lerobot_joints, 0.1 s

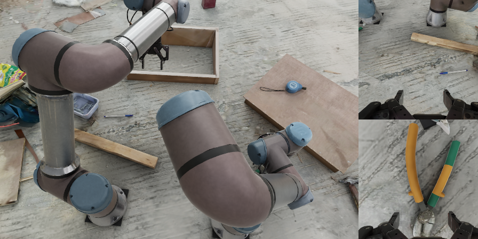R joints 27 -110 155 -134 -91 -37, 221 -385 18, -1 0 -100, 43 90 0, 87. L joints 71 -62 69 -68 -101 -18, 550 142 211, -50 -2 -87, -4 100 0, 76. Camera -141 -34 920, 53 4 -85, 11 -99 3
{"right_j1.pos": 27.2, "right_j2.pos": -109.8, "right_j3.pos": 155.0, "right_j4.pos": -134.4, "right_j5.pos": -90.5, "right_j6.pos": -36.9, "right_grip.pos": 100, "left_j1.pos": 71.2, "left_j2.pos": -61.8, "left_j3.pos": 69.2, "left_j4.pos": -68.5, "left_j5.pos": -100.6, "left_j6.pos": -17.7, "left_grip.pos": 86}

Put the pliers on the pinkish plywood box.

{"right_j1.pos": 25.8, "right_j2.pos": -113.3, "right_j3.pos": 156.8, "right_j4.pos": -131.0, "right_j5.pos": -91.8, "right_j6.pos": -37.8, "right_grip.pos": 100, "left_j1.pos": 71.2, "left_j2.pos": -61.8, "left_j3.pos": 69.2, "left_j4.pos": -68.5, "left_j5.pos": -100.6, "left_j6.pos": -17.7, "left_grip.pos": 87}
